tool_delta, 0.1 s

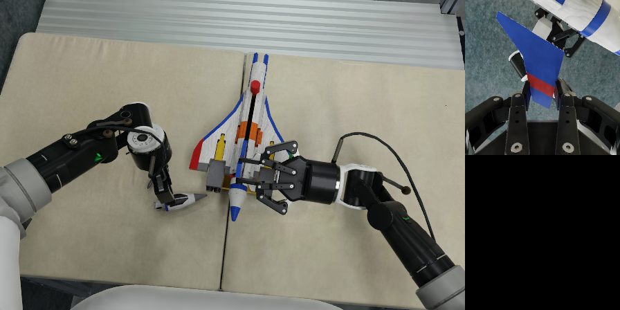R 20 745 290, -99 0 16, -14 50 -85, 34. L -138 892 299, 14 94 -30, -24 32 92, 50. Camera 962, 0 92 40, 100 0 0

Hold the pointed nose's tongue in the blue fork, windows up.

R500500500500500500466 L500503504497504503501
